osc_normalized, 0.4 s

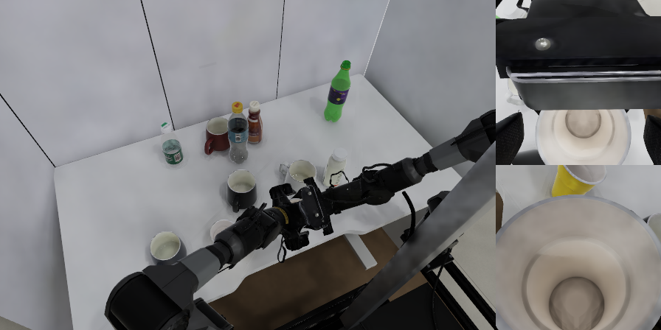R 170 10 125, 35 65 -67, 90 -3 44, 57. L 143 25 184, 30 -63 -72, -90 7 -43, 92. Camera -176 293 921, 54 -24 -81, -40 -92 0

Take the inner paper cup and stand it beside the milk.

[0.000, 0.000, 0.000, 0.000, 0.000, 0.000, -0.10, -0.057, 0.126, 0.134, 0.000, 0.000, 0.000, -0.86]
